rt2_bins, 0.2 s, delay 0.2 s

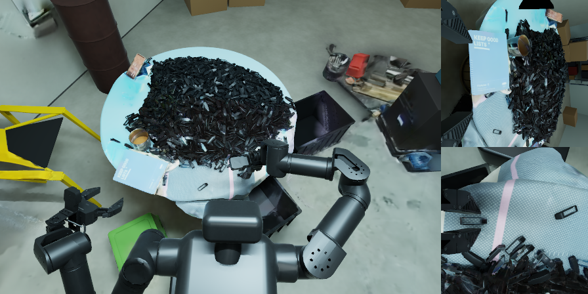R 449 -85 46, 12 22 -97, 95 25 18, 26. L 263 447 197, 74 -33 -59, -38 -92 4, 108. Camera -117 29 1174, 53 0 -85, 3 -100 2

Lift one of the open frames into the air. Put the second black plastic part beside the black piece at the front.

0 144 119 129 120 129 121 193 128 128 128 128 128 128 0
